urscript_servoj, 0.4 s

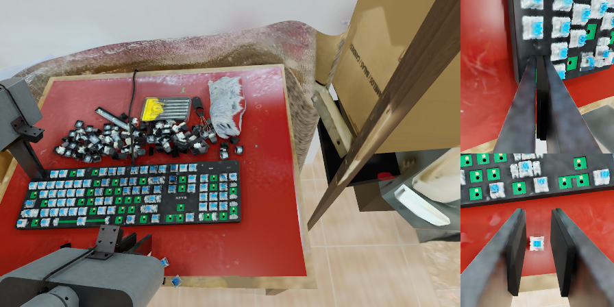R joints 0 80 34 -87 45 75 -6, 494 22 52, 22 45 -87, 89 -46 -1, 19. L joints -137 -106 98 -126 -12 134 3, 309 259 31, -15 -40 -90, -32 -84 43, 0. Camera 640 -128 505, 11 48 -87, 93 -36 -8
servoj([0.0048, 1.4005, 0.5882, -1.5231, 0.7931, 1.3085, -0.0986]) # right
rq_move(199) # right
servoj([-2.3925, -1.8536, 1.7105, -2.1991, -0.2144, 2.3373, 0.0605]) # left
rq_move(255) # left

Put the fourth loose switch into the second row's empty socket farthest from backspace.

servoj([-0.0188, 1.3937, 0.5796, -1.5208, 0.7765, 1.2764, -0.1017]) # right
rq_move(197) # right
